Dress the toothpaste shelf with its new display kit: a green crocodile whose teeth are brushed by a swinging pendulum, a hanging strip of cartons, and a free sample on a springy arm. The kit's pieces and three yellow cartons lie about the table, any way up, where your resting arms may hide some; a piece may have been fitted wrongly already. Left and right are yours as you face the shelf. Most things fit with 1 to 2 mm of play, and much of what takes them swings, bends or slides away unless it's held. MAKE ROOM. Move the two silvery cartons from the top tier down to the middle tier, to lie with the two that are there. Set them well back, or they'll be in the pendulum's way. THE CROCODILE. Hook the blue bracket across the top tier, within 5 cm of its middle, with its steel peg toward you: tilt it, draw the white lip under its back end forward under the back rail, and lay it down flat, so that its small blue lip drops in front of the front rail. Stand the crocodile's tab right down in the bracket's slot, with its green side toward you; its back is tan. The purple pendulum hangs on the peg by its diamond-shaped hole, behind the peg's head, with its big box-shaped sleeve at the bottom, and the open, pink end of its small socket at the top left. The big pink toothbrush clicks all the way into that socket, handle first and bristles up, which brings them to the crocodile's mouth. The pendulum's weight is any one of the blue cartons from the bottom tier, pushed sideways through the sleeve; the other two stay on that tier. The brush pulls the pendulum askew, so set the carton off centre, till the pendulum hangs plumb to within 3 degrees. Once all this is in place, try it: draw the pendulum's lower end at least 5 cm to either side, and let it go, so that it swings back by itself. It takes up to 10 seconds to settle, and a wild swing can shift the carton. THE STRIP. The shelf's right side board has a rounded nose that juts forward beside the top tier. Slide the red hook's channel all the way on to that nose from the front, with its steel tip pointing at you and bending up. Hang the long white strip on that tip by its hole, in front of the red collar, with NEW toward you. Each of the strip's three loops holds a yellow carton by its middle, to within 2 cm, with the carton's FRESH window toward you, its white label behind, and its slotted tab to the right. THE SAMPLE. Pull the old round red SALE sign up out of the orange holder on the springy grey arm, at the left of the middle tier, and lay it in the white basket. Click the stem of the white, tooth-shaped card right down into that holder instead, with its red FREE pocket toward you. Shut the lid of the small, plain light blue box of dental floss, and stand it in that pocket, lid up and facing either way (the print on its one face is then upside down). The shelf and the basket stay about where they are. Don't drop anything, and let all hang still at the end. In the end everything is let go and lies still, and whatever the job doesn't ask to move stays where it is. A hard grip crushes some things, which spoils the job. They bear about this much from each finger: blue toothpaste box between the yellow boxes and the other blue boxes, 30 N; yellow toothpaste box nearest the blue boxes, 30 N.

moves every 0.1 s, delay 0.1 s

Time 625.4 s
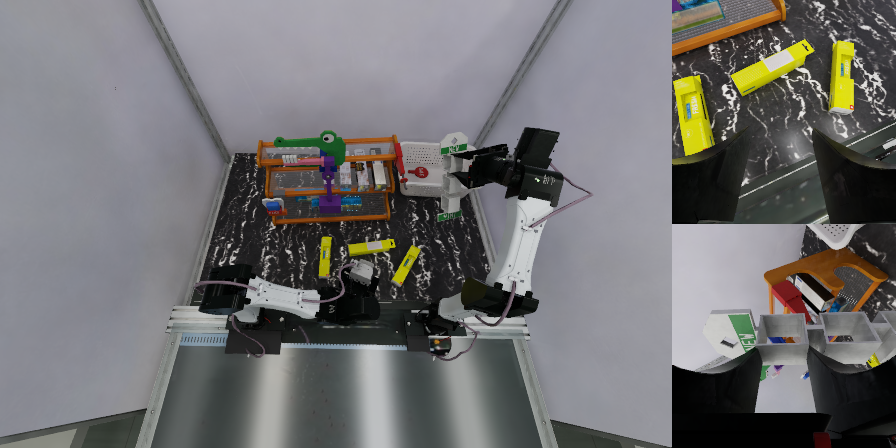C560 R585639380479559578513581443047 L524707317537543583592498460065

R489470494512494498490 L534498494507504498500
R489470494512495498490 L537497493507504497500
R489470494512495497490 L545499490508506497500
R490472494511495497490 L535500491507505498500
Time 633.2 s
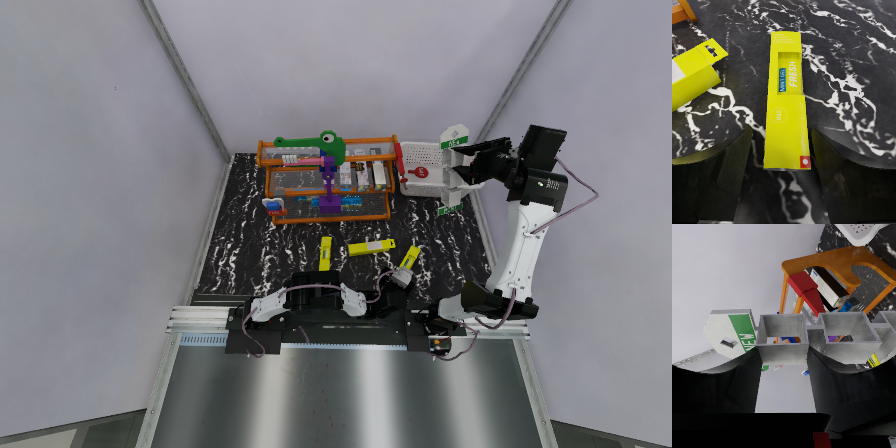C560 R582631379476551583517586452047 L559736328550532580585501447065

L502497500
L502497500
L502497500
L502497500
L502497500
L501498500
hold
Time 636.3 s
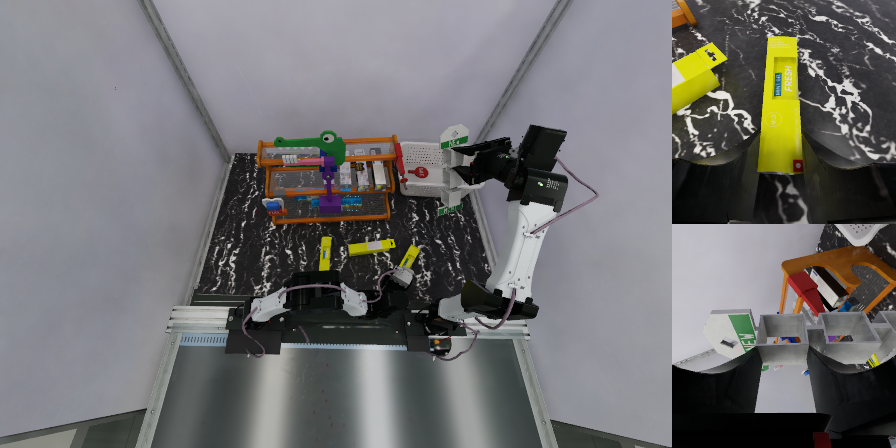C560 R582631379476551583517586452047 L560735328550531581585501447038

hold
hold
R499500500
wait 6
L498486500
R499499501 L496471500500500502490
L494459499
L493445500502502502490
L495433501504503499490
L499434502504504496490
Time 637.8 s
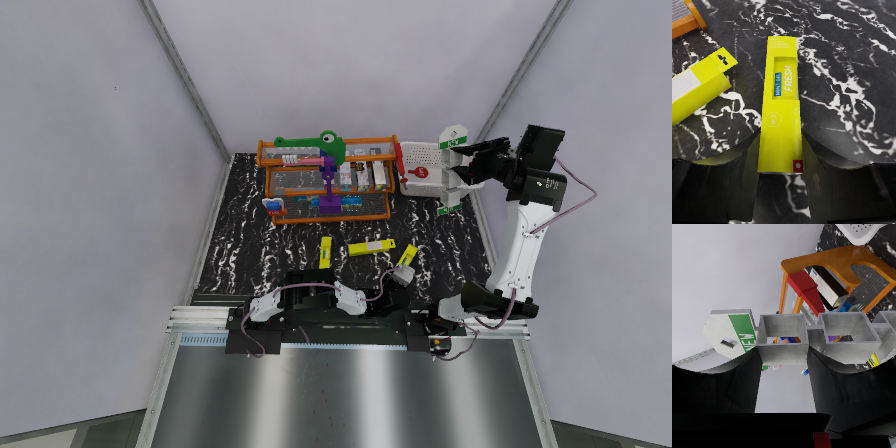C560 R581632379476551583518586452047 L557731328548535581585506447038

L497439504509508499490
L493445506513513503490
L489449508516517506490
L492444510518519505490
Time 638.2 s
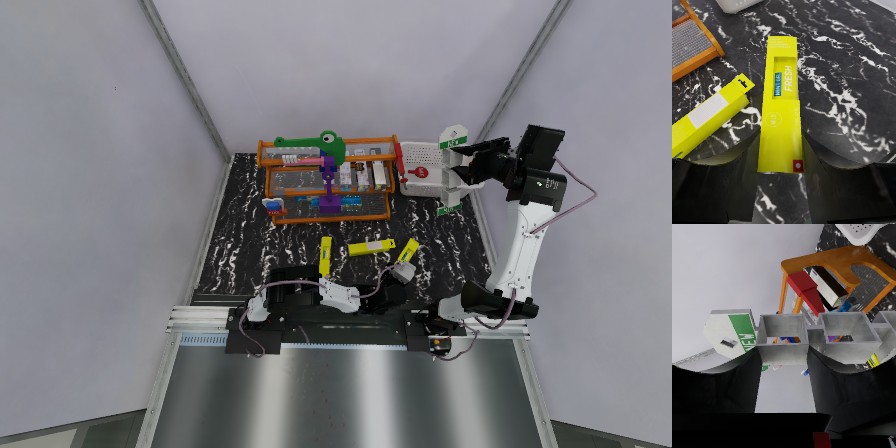C560 R581632379476551583518586452047 L553720328551532580581514443038

L496435510520521502490
L499430508521522500490
L499430507521523500490
L499431506522523500490
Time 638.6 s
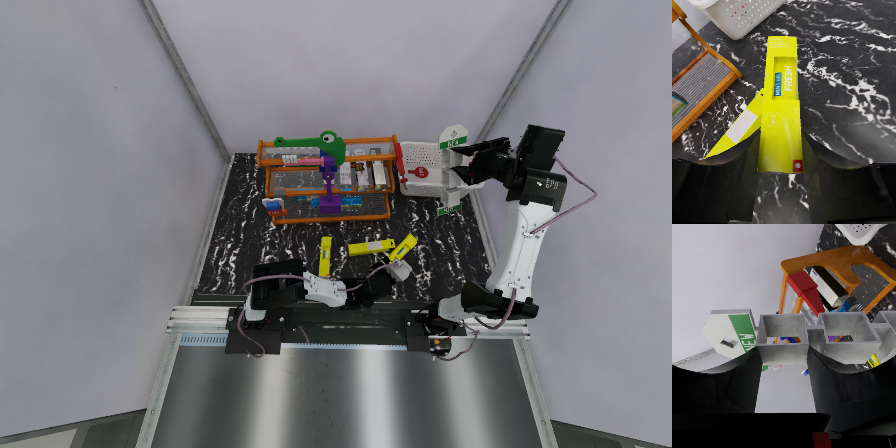C560 R581632379476551583518586452047 L547713332559528576569532434038

L498432506522524501490
L497433504522524501490
L496434503523525502490
L495435502523525502490
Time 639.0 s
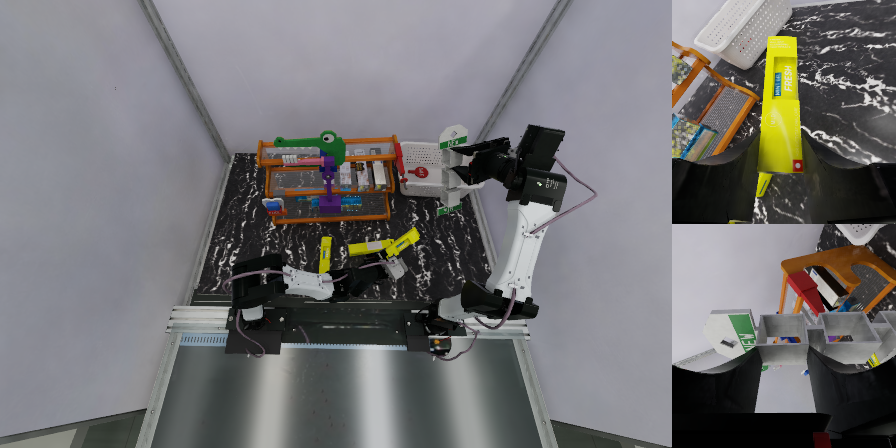C560 R581632379476551583517586452047 L543702335570522568553547430038

L494438501523525503490
L493442500523525505490
L492445498523525506490
L491447497523525506490
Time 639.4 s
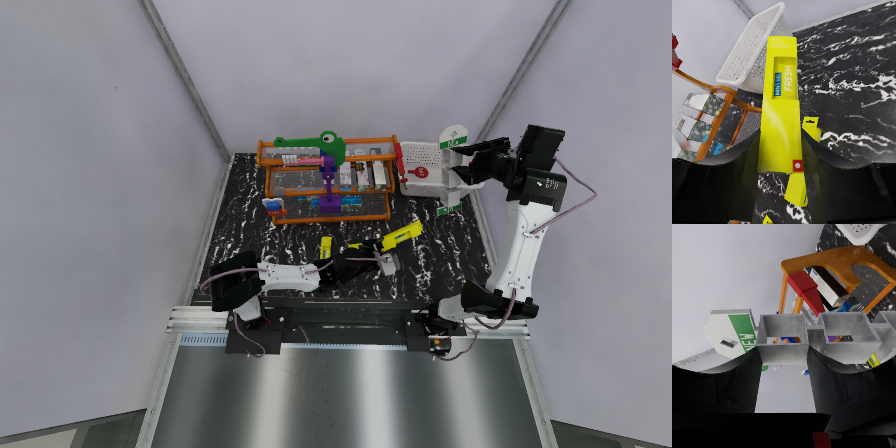C560 R581631379476551583517586452047 L539690339580517558537562431038

L490448496523526507490
L490448496524526507490
L492443498523525506490
L495436501522525503490
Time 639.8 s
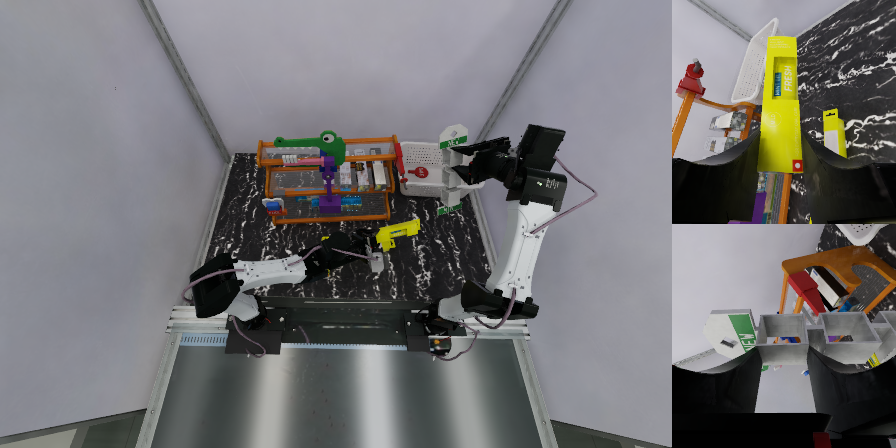C560 R581631379476551583517586452047 L533684342587520546517575436038

L498429508519522501490
L499428512516520499490
L500437508512517498490
L504445504510514497490
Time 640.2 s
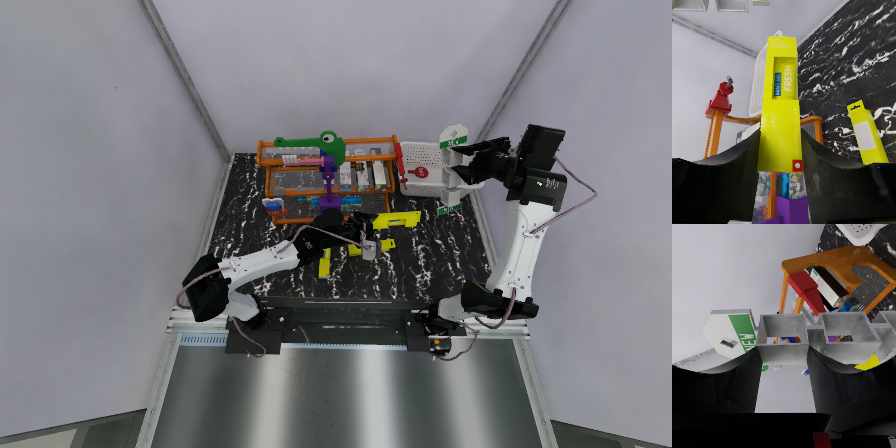C560 R581631379476551583517586452047 L531672350591521537504583444038

L508455501508512496490
L510461502507510496490
L509463504507508495490
L506465502507507495490
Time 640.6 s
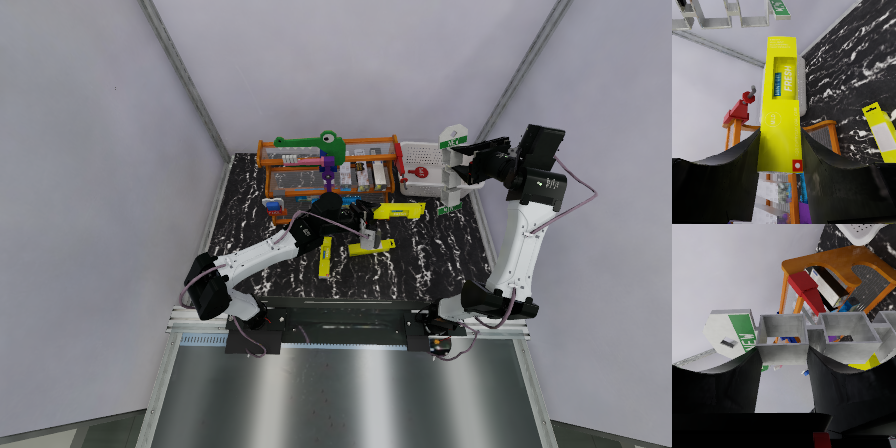C560 R581631379476551583517586452047 L532665353592521532500584446038

L509466498507506494490
L511467494507506494490
L513468493507506493490
L514469493507506493490
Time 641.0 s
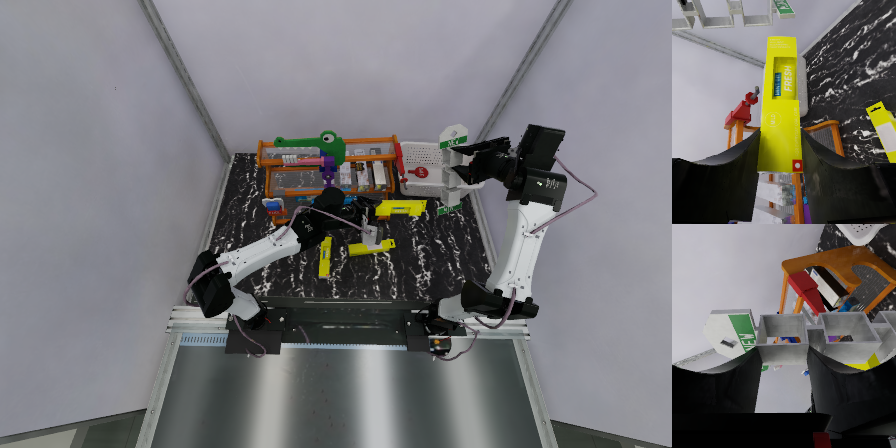C560 R581631379476551583517586452047 L533664355592522531499584446038

L515469492507506493490
L516467492508506493490
L513465492508506492490
L510465493508505492490
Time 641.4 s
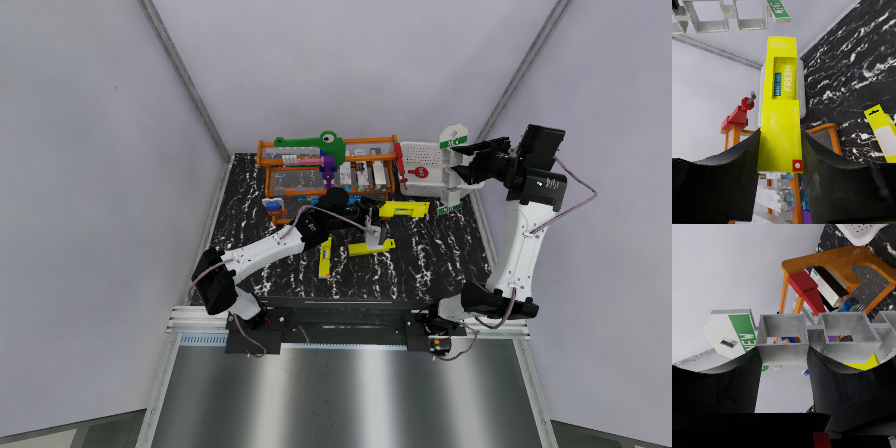C560 R581631379476551583517586452047 L536665354593523530497584445038

L507465494508504492490
L507465494508504492490
L507464494508504492490
L506464495508504492490
L506465495508504492490
L506465495508505492490
L506465495508505492490
L506465495508504492490
L506465495508504492490
L506465495508504492490
L506465495508504492490
L506465495508504492490
L506465495508504492490
L506465495508505492490
L506465495508505492490
L505468495507504493490
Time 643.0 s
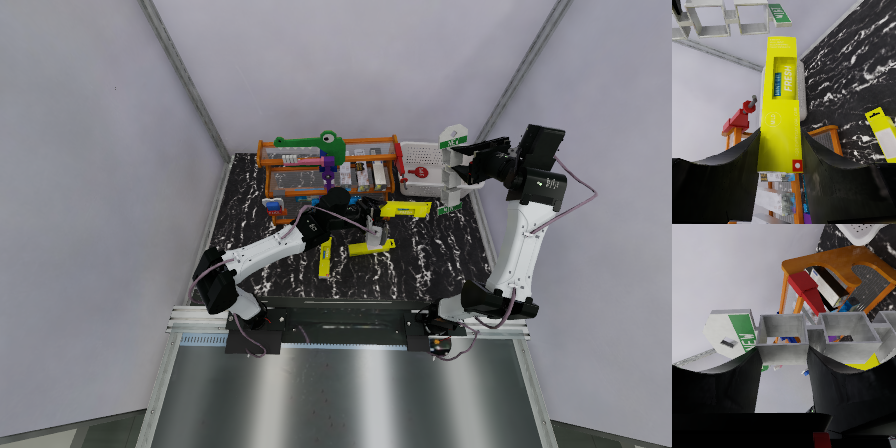C560 R581631379476551583517586452047 L536664354593522530497584446038

L505473495506504493490
L505474495506504494490
L505474495506504494490
L505474495506504494490
L505475495506504494490
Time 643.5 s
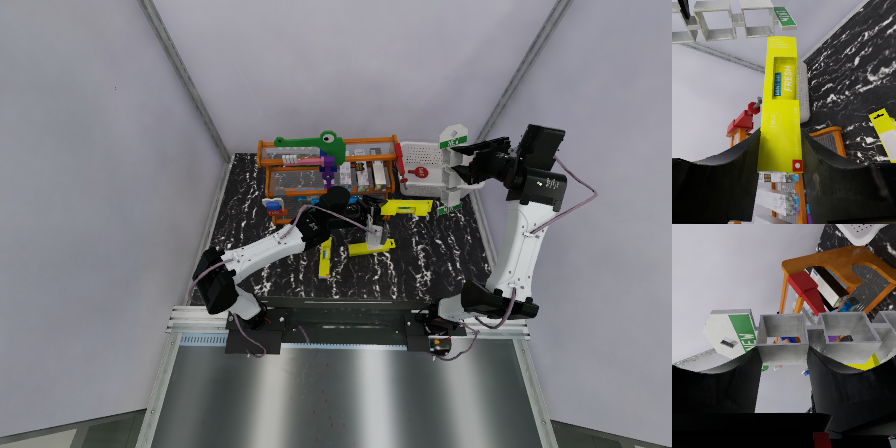C560 R581631379476551583517586452047 L536662354593521530498585447038

L504476495506504494490
L504478494505504494490
L504480494505504495490
L504481494504504495490
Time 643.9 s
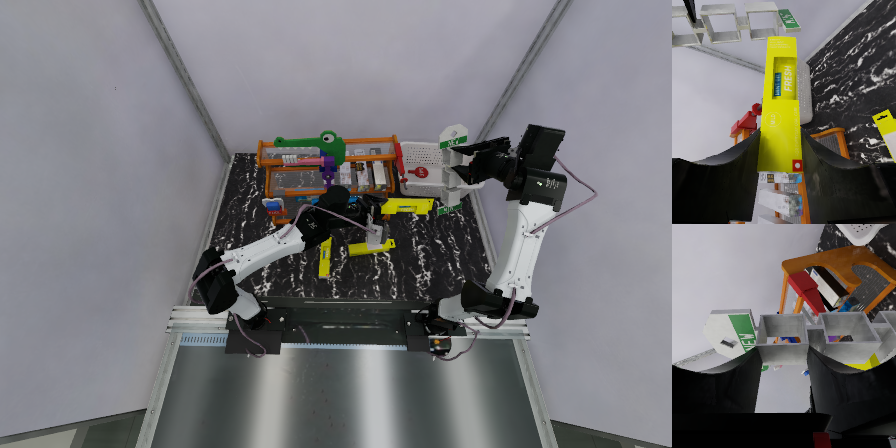C560 R581631379476551583517586452047 L537661355593520530499585448038

L504481494504504495490
L504481494504504495490
L504481494504504495490
L504481494504504495490
L504481494504504495490
L504481494504504495490
L503482495504503495490
L502486496503502496490
L500491497502501498490
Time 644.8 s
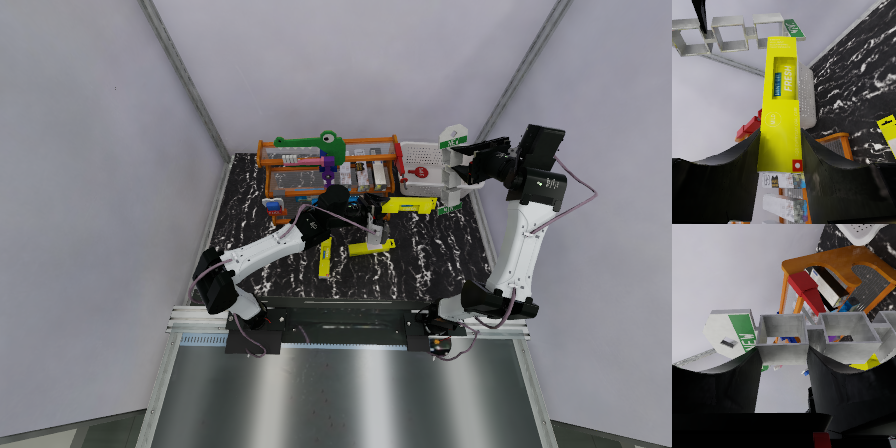C560 R581631379476551583517586452047 L538658354595516528500586450038

L499494498
L499495499
L499496499
L499496499
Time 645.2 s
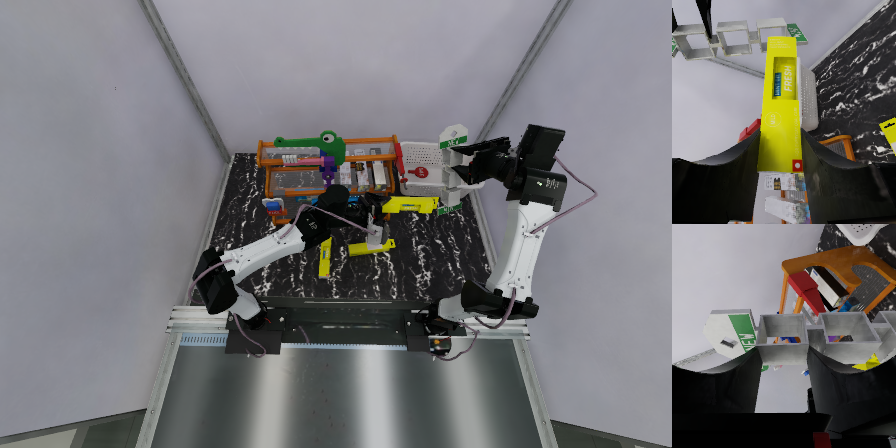C560 R581631379476551583517586452047 L538657353595515528500587451038

L499497499
L498497499
L498497499
L498497499
L498497499
L499497499
L498497499
R495500499501500502490 L498497499
R491500497501500503490 L499497499
R486501496500499504490 L499497499
R483503492499499504490 L498497499
